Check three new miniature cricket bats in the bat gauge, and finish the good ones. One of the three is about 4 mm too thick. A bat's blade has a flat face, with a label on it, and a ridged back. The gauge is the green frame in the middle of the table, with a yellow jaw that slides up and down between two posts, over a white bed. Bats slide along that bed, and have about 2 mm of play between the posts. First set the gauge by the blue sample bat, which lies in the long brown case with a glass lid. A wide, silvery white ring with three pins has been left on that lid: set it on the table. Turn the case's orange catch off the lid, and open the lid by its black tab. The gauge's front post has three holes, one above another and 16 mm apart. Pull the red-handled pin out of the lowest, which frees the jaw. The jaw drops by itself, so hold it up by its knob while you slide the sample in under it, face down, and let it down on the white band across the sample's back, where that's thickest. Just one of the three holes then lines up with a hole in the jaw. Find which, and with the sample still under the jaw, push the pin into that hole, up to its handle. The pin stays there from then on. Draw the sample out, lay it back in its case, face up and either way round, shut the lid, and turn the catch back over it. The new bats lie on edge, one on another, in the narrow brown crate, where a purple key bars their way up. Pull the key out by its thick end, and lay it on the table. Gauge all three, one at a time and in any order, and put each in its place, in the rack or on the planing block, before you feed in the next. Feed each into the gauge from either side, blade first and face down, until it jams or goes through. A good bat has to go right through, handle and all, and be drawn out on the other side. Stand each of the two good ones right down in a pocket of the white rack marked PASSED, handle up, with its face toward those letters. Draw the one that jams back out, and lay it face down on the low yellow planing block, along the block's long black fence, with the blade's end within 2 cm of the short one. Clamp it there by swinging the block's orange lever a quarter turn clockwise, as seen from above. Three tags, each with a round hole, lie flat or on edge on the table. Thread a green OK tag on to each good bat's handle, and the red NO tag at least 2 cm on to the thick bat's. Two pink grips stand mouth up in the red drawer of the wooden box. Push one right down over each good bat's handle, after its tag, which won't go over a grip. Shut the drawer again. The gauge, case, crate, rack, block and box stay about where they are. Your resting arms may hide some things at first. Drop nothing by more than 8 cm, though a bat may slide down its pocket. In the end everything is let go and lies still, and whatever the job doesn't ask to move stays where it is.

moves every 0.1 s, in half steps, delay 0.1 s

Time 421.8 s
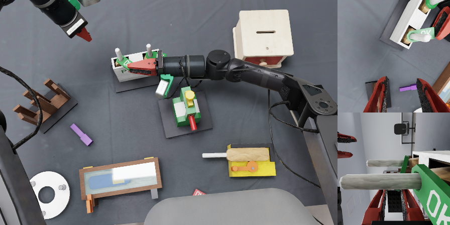C577 R473689326400499496499600497023 L450666336525597493560479423031

L540566454496524502500
L546570442496526500500
L549572430498528498500
L550570416498530496500
L549566406496530496500
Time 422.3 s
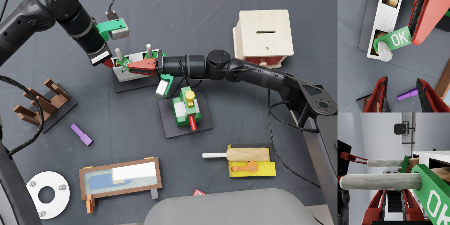C577 R473689326400499496499600497023 L463680324522597487541479411031

L547560400497530494500
L548554396497530492500
L544548394497528490500
L537540399497526490500
L529530406497522492500
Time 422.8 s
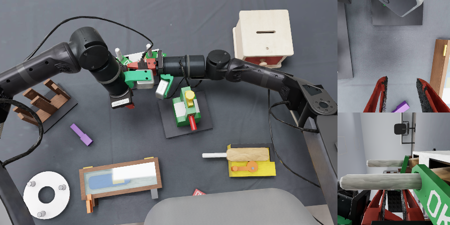C577 R473689326400499496499600497023 L476692300524595480514476404031

L523522420497518492500
L518516439497512494500
L507510463498506496500
L501506484
L498504496
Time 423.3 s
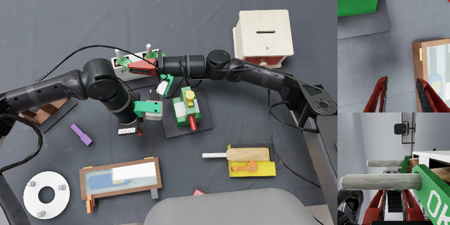C577 R473689326400499496499600497023 L481695285526593475500474403031

L498504500
hold
hold
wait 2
L509514491500504498500
L533548469503514490500
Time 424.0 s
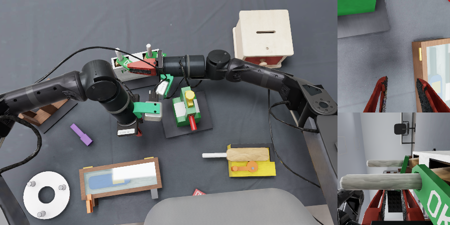C577 R473689326400499496499600497023 L481696284526593475500474403031

L567588430506530480500
L599614387505540470500
L624612351504546460500
L636590330504544454500
L630558331502538452500
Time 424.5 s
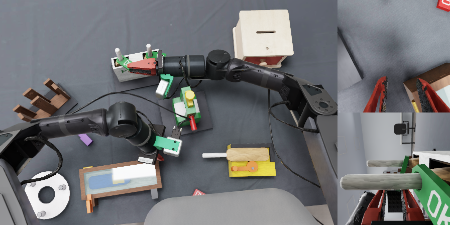C577 R473689326400499496499600497023 L499717266540589476470488405031

L608530355500530458500
L571512402499518472500
L533502451499508486500
L511498485
L504498498
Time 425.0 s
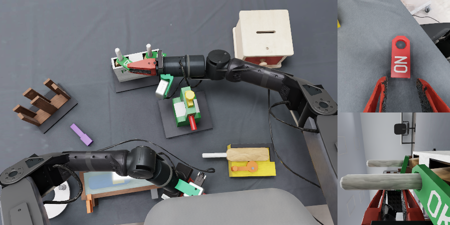C577 R473689326400499496499600497023 L517723242555577469452499412031

hold
hold
L504506498500500500514
L509514495500500500514
L515522489500500500507
L517524488
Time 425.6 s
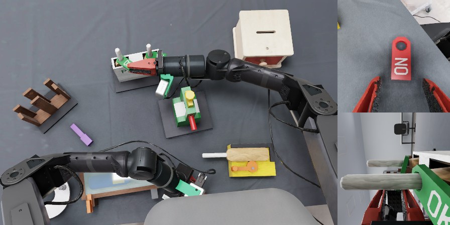C577 R473689326400499496499600497023 L518724241556577470452500412045

L517522488
L513516491
L509512493
L509510495
L507510495
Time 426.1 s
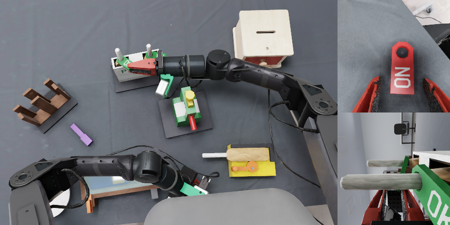C577 R473689326400499496499600497023 L521728240556577469452500412045

L504510496
L502510498
L500508498
L498508498500500502460
L498508500500500502460
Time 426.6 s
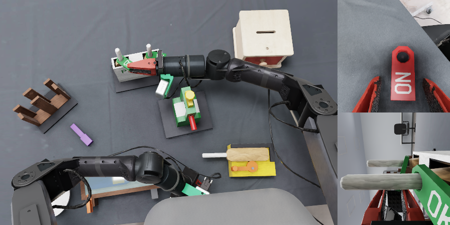C577 R473689326400499496499600497023 L522728239557576469452500412038

L496508500500500502470
L496508500498500502477
L496508500498500502477
L496508500500498504477
L496496502
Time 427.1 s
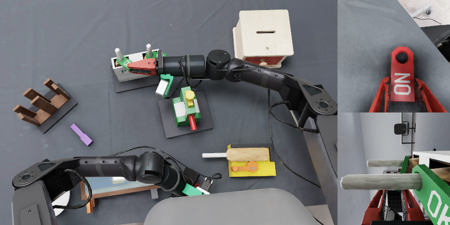C577 R473689326400499496499600497023 L523728239557576469452500413025

L496482502
L496472502
L498462502
L501456506
L501460506
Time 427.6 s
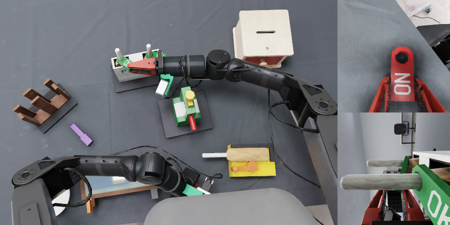C577 R473689326400499496499600497023 L522725239555578469453498412025

L502474504
L500484502
L502488500
L502488500
L502486500
L502488500
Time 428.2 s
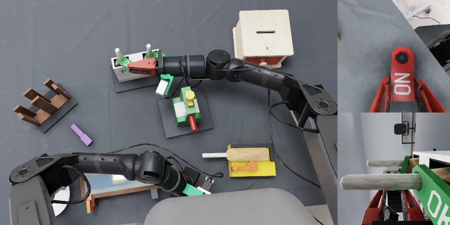C577 R473689326400499496499600497023 L522722239555578469452499412025

L502490502
L500494502
L502496500
hold
hold
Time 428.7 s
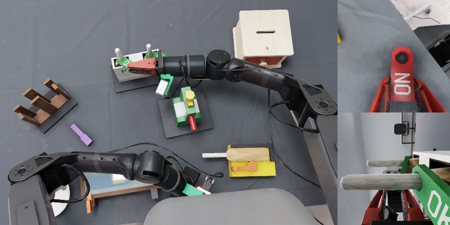C577 R473689326400499496499600497023 L522721239555577469452500412025

L498496500496500498490
L490490499487496493490
L479484508475488488490
L468478523471480485490
L464476541473474485490
L468478547477474486490
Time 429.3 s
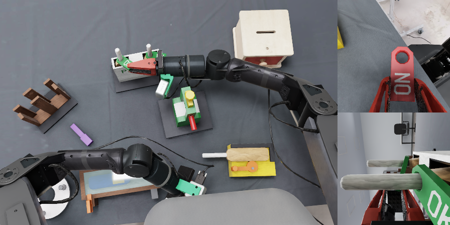C577 R473689326400499496499600497023 L520715239567563461458488410025

L474486540487480491490
L484498523496490498490
L493502507
L498502504
hold
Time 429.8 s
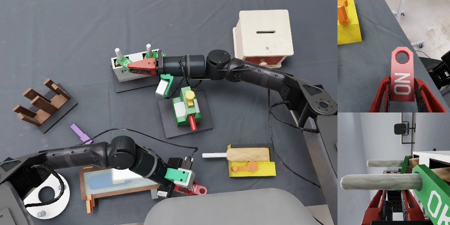C577 R473689326400499496499600497023 L516712245574556463467483407025

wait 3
L502498500498498500490
L509488495492496497490
L517474490483492490490
L526458484475486486490
L530444483467482483490
L532432483460480480490
L535424487454476478490
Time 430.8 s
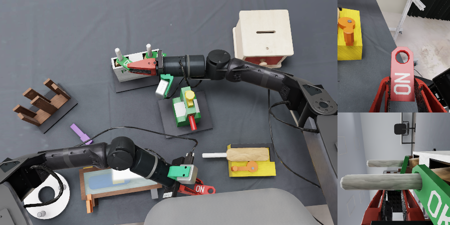C577 R473689326400499496499600497023 L522702244584540463475468408025

L535418495448472477490
L530416503440468478490
L525418516434466480490
L517426530431464482490
L510438541427462483490
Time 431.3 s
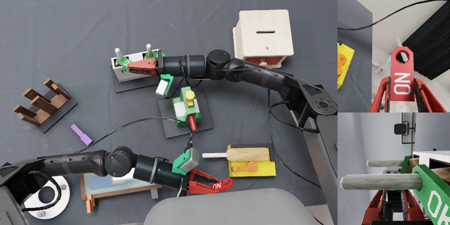C577 R473689326400499496499600497023 L530681247597507478489429430025

L504452549425462487490
L497472554421462491490
L493492556422462495490
L487512551422464499490
L482532543421466503490
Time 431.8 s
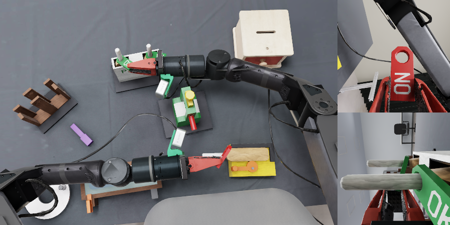C577 R473689326400499496499600497023 L530672263599496516497401489025

L477548532423468505490
L474560520425470509490
L473568506429472511490
L473570491435476512490
L472570477440480515490
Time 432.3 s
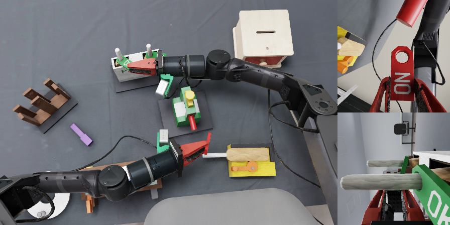C577 R473689326400499496499600497023 L524686271589522539499414551025

L471566469444482515490
L473558465453486514490
L477548464461488512490
L481540466467490511490
L487526471475496508490
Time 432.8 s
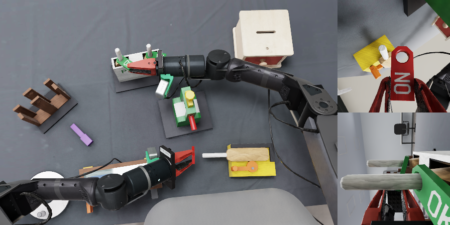C577 R473689326400499496499600497023 L516702266579550536498443582025

L494514479486498503490
L499504490
L501500494
L503500494
L503500494
L503500494
L503500494
L502500496
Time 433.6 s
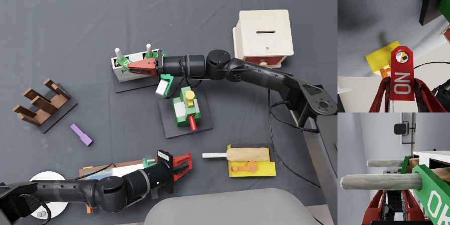C577 R473689326400499496499600497024 L515705263577555533498450587024

L502498496
hold
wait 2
L511508507
L535524515
L545530518
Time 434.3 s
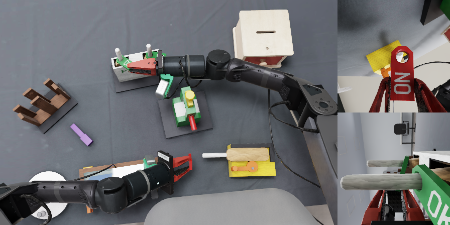C577 R473689326400499496499600497024 L516706263577555533498450587024

L535516507
L516504501
L504502500
L500502502
L500504504
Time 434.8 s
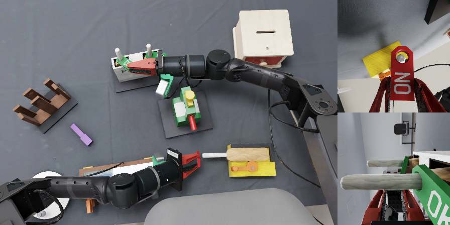C577 R473689326400499496499600497024 L521708265577554533498450587024

L500504504
hold
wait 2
L502498500502500502490
L506498501502498504490
L512494499
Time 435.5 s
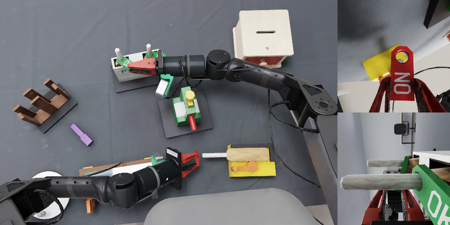C577 R473689326400499496499600497024 L520709266576556534498450587024

L516490495500500500490
L516490495500500502490
L516490495
L514490495
L508492497
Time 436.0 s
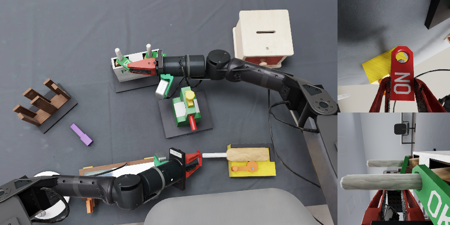C577 R473689326400499496499600497024 L522709265574558534499450587024

L504494498
L506494499
L508496499
L508498499
L508498501
L506500501
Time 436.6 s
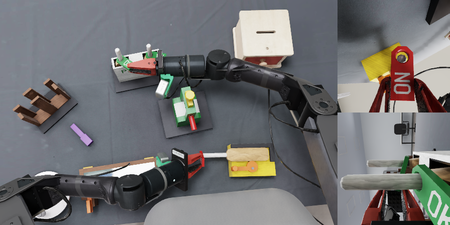C577 R473689326400499496499600497024 L524709265574558534499450587024

L506502501
L506502501
L506502501
L506500501
L506502501
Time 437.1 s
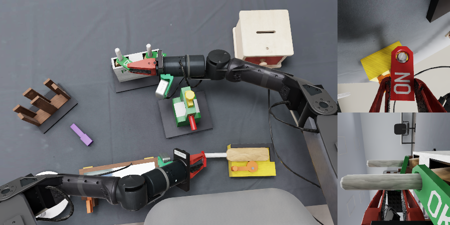C577 R473689326400499496499600497024 L525708265574558534499450587024

L506502501
L508502501
L508502501
L508502499
L504502500
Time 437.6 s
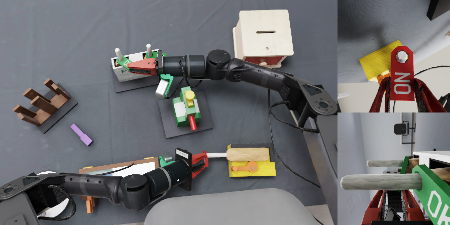C577 R473689326400499496499600497024 L526708265574557534499450587024

hold
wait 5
L512500499498498502490
L524500500
L534496499
L534496501
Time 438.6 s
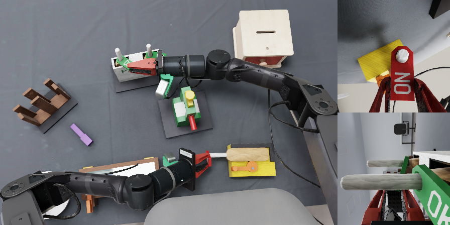C577 R473689326400499496499600497024 L529709265574558535498451587024

L524496500
L516498499
L512498501
L510498501
L508498501
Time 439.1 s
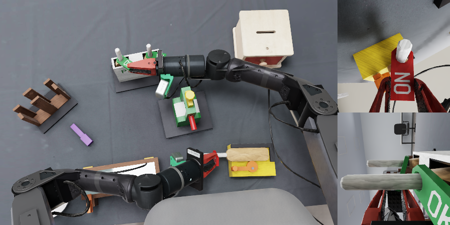C577 R473689326400499496499600497024 L534708265574558534498451587024

L504498500
hold
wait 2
L500500500502500502518
L500500500502500502518
L500500500500500500515
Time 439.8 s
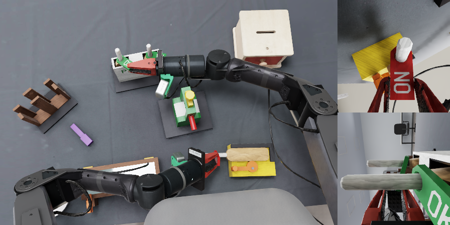C577 R473689326400499496499600497024 L535708265573559535498450587033

hold
hold
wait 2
L490494497
L483486492
L477482490
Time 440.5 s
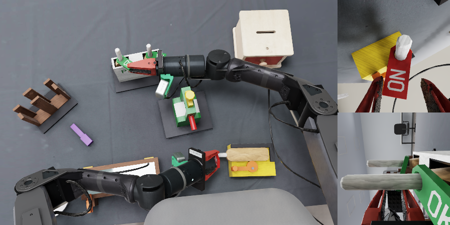C577 R473689326400499496499600497024 L535707265574558534499450587041

L471484491
L476488498
L488482501
L496474504
L500476502
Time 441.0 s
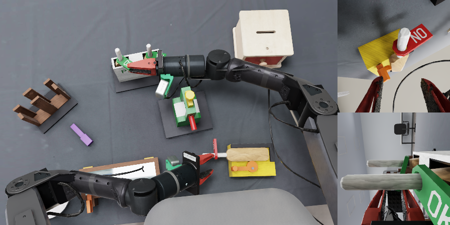C577 R473689326400499496499600497024 L531704263573559534498451587041

L500486504
L500496502
hold
hold
hold
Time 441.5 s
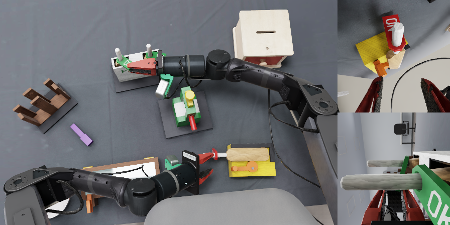C577 R473689326400499496499600497024 L530702263573559535498451587041

hold
hold
hold
hold
hold
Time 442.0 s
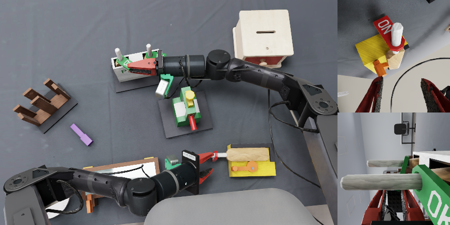C577 R473689326400499496499600497024 L530702263573559535498451587041

hold
R507502491
R514504481
R518506480
R513500489
R505490494
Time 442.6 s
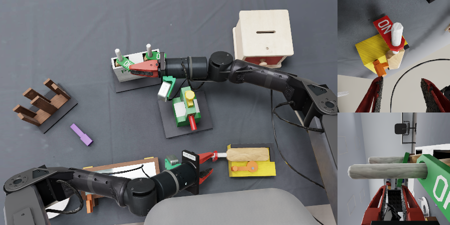C577 R475687325400499496499600497024 L530702263573559535498451587041

R500480496
R500480498
R500482498
R500482498
R498478498
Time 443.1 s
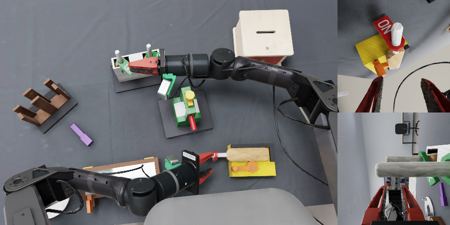C577 R474681324400499496499600497024 L530702263573559535498451587041

R498482500
R500496498
R502506496
R502512496
R502512496
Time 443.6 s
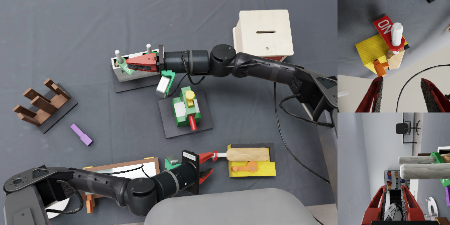C577 R474677325400499496499600497024 L530702263573559535498451587041

R502512496
R502512496
R500508498
R500506498
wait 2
R502500502
R507494511502506498500
R514482521504512498500
R525472532506516499500
R536464542507520495500
R546456548509524491500
R554452549511526489500
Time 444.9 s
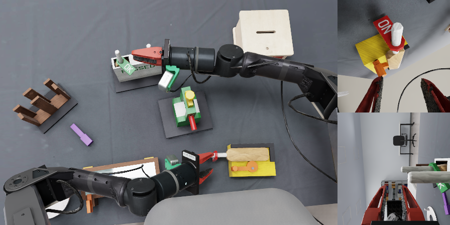C577 R479673331400502509502600500024 L530702263573559535498451587041

R564454546509528487500
R573456539510528483500
R582460530510526477500
R589466520509526473500
R596474507505524468500
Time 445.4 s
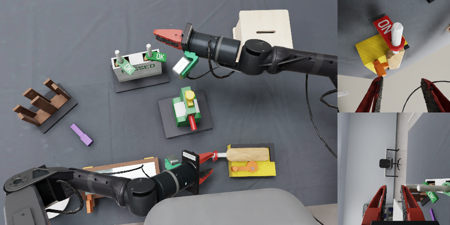C577 R495665340407517533520598505024 L530702263573559535498451587041

R601482495507520465500
R604488482506516460500
R607494470504514458500
R606496460504510458500
R607500452504508458500
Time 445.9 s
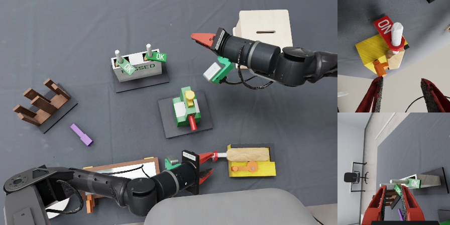C577 R519664335424546547553585504024 L530702263573559535498451587041

R603502447502504458500
R596504445502502460500
R587504446501500466500
R575504449501498470500
R564502458500500474500
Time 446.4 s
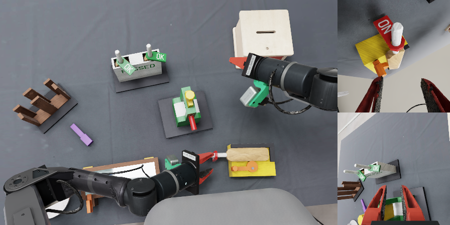C577 R542667321445568548579561503024 L530702263573559535498451587041

R545498468500498480500
R526498482501498488500
R513496495
R502496498
hold
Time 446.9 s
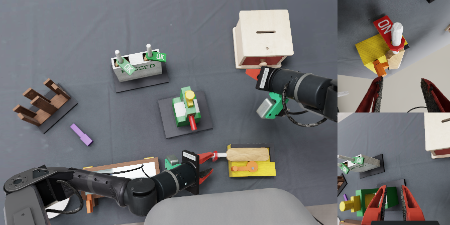C577 R550668315454575548586551503024 L530702263573559535498451587041

hold
R500496502
R500496500
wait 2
R505514514498500502500
R518556546495500506500
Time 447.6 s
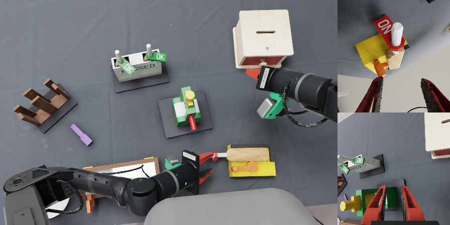C577 R550667316453574548586551505024 L530702263573559535498451587041

R549616581493504507500
R592678593492508503500
R627704580494510497500
R636692551497510492500
R605636520497508492500
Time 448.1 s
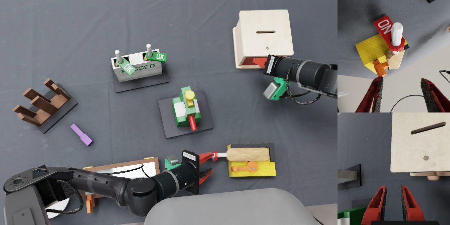C577 R567698335452573548585553504024 L530702263573559535498451587041

R550564503498504496500
R510518497
hold
R498502498
R498502498
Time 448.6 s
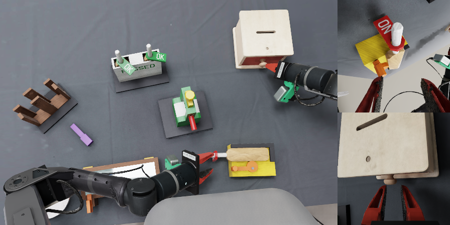C577 R578711336456576549587550501024 L530702263573559535498451587041

R496502498
hold
hold
R496502502500500500510
R492504503498500500510
R490504503498500500517
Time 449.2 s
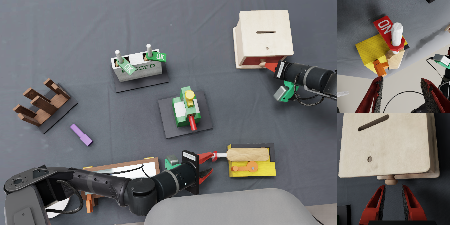C577 R577711336456575549587550501030 L530702263573559535498451587041

R488504501498500500512
R491514507500500500506
R489522513
R487524515
R487522507
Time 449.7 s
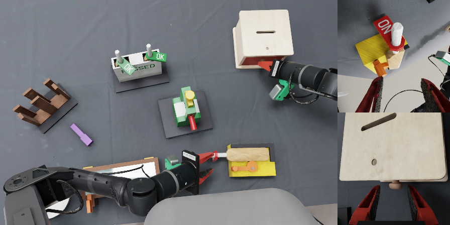C577 R574713338455575549587550502044 L530702263573559535498451587041

R491516505
R498512504
R498510504
R498508502
R500506500
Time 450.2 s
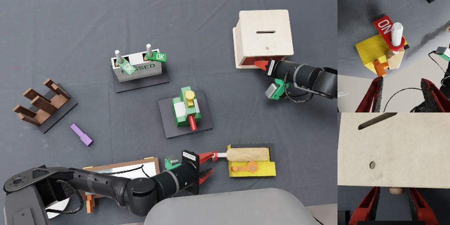C577 R572715340455575549586550502044 L530702263573559535498451587041

R500504498498500500494
R502504498498500500494
R502504500500502500488
R500502500500500500488
R498502498500500500488
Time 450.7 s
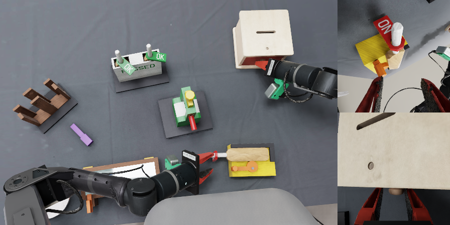C577 R573716340455575549586550502032 L530702263573559535498451587041

R498500498500500500488
R498498500500500500488
R498498502500500500488
R498498502500500500494
R500500500500500500494
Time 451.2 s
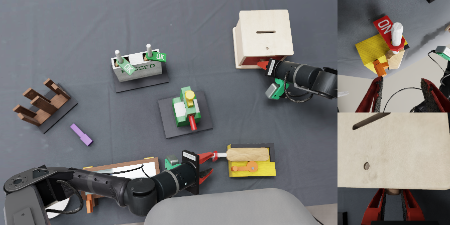C577 R573716340456576549587550501024 L530702263573559535498451587041

R499500488500500500494
R500500476500500500504
R501498468
R503498466
R503498466
